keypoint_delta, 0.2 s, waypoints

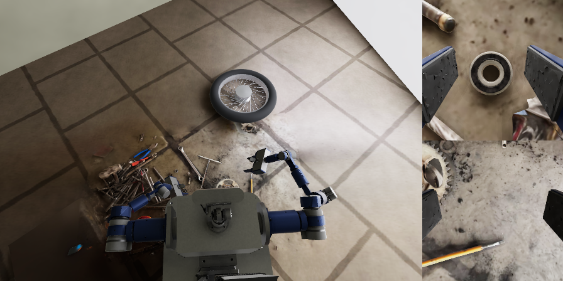R 246 1425 606, -51 84 17, 32 0 95, 86. L -186 1569 477, 41 89 18, 40 0 -92, 56. Camera 1600, 0 87 49, 100 0 0

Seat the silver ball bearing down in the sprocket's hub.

R500500500500500500500500500 L500504500498500505502500495
